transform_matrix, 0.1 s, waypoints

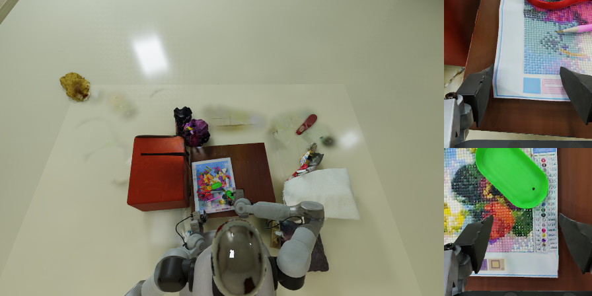R 364 -50 20, 32 11 -94, 8 -99 -9, 62. L 298 185 15, 70 3 -72, 14 -99 9, 62. Camera 67 44 1445, 44 -1 -90, -1 -100 1
right matrix: 0.945 0.083 0.318 0.364 0.051 -0.993 0.108 -0.050 0.324 -0.086 -0.942 0.020; gripper: 0.062
left matrix: 0.706 0.136 0.695 0.298 0.158 -0.987 0.033 0.185 0.690 0.086 -0.718 0.015; gripper: 0.062

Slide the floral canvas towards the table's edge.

right matrix: 0.941 0.157 0.299 0.335 0.114 -0.981 0.159 -0.037 0.318 -0.116 -0.941 0.023; gripper: 0.060
left matrix: 0.713 0.086 0.696 0.287 0.139 -0.990 -0.021 0.171 0.687 0.112 -0.718 0.019; gripper: 0.060
